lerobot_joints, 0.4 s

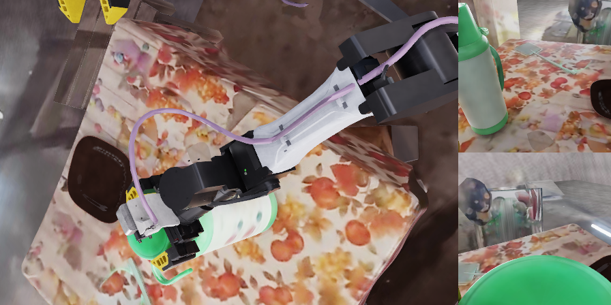R joints 148 111 94 20 -5 0, -524 75 165, -90 44 5, 44 90 1, 92. L joints 120 75 70 -36 -80 -40, -280 391 148, -92 -37 -12, -38 93 -1, 94. Camera -107 -298 711, -33 46 -83, 43 -71 -56
{"right_j1.pos": 148.4, "right_j2.pos": 111.1, "right_j3.pos": 93.7, "right_j4.pos": 20.3, "right_j5.pos": -5.3, "right_j6.pos": -0.3, "right_grip.pos": 97, "left_j1.pos": 119.5, "left_j2.pos": 75.2, "left_j3.pos": 69.6, "left_j4.pos": -36.2, "left_j5.pos": -80.0, "left_j6.pos": -40.4, "left_grip.pos": 100}

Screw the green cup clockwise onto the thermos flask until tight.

{"right_j1.pos": 151.5, "right_j2.pos": 112.0, "right_j3.pos": 93.0, "right_j4.pos": 19.7, "right_j5.pos": 7.3, "right_j6.pos": -0.2, "right_grip.pos": 91, "left_j1.pos": 119.5, "left_j2.pos": 75.2, "left_j3.pos": 69.6, "left_j4.pos": -36.2, "left_j5.pos": -80.0, "left_j6.pos": -40.4, "left_grip.pos": 100}
